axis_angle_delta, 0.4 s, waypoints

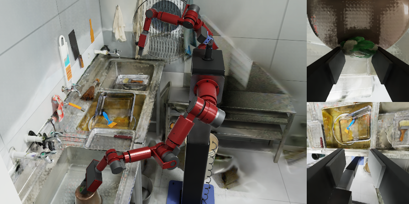R 457 -225 552, 22 17 -96, 1 -99 -17, 36. L 620 649 137, 56 22 -80, -36 93 0, 44. Camera 110 1553 1364, 12 -82 -56, -99 -14 0

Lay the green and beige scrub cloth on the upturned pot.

right position: 0.0 0.0 0.0; rotation: -0.02 0.94 -0.35 0.8; gripper: 3.6
left position: 0.0 0.0 0.0; rotation: -0.99 0.00 0.11 0.1; gripper: 7.2
